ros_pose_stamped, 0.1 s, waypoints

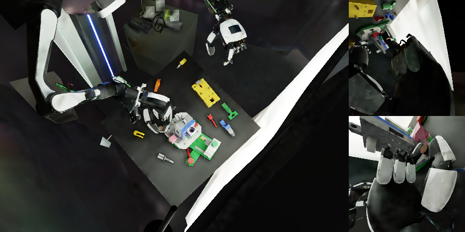R 457 -113 58, 62 -37 -69, -58 -81 -9, 13, tips 37 92 67, 39 52 73, 22 74 5, 36 74 -9, 47 74 -25. L 423 242 146, 11 -88 -46, 98 1 21, 54, tips 43 -113 77, 42 -32 80, 28 -73 16, 41 -70 3, 56 -67 -11. Camera 691 -271 1244, -19 19 -96, 70 71 0
right_pose: {position: {x: 0.4567, y: -0.1130, z: 0.0581}, orientation: {x: 0.869, y: -0.300, z: 0.386, w: 0.080}}
right_gripper: {position: 0.0130}
right_thumb: {thumb_x: 0.0375, thumb_y: 0.0921, thumb_z: 0.0672}
right_index: {index_x: 0.0391, index_y: 0.0523, index_z: 0.0727}
right_middle: {middle_x: 0.0217, middle_y: 0.0742, middle_z: 0.0048}
right_ring: {ring_x: 0.0362, ring_y: 0.0737, ring_z: -0.0093}
right_little: {little_x: 0.0471, little_y: 0.0740, little_z: -0.0250}
left_pose: {position: {x: 0.4225, y: 0.2415, z: 0.1463}, orientation: {x: 0.641, y: 0.566, z: -0.294, w: 0.427}}
left_gripper: {position: 0.0544}
left_thumb: {thumb_x: 0.0430, thumb_y: -0.1126, thumb_z: 0.0769}
left_index: {index_x: 0.0417, index_y: -0.0320, index_z: 0.0802}
left_middle: {middle_x: 0.0279, middle_y: -0.0727, middle_z: 0.0164}
left_ring: {ring_x: 0.0413, ring_y: -0.0702, ring_z: 0.0027}
left_little: {little_x: 0.0558, little_y: -0.0674, little_z: -0.0115}

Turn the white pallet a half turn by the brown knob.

right_pose: {position: {x: 0.4624, y: -0.1186, z: 0.0581}, orientation: {x: 0.864, y: -0.312, z: 0.388, w: 0.077}}
right_gripper: {position: 0.0000}
right_thumb: {thumb_x: 0.0374, thumb_y: 0.0932, thumb_z: 0.0675}
right_index: {index_x: 0.0391, index_y: 0.0524, index_z: 0.0726}
left_pose: {position: {x: 0.4231, y: 0.2418, z: 0.1463}, orientation: {x: 0.639, y: 0.566, z: -0.296, w: 0.429}}
left_gripper: {position: 0.0600}
left_thumb: {thumb_x: 0.0432, thumb_y: -0.1110, thumb_z: 0.0768}
left_index: {index_x: 0.0417, index_y: -0.0324, index_z: 0.0801}
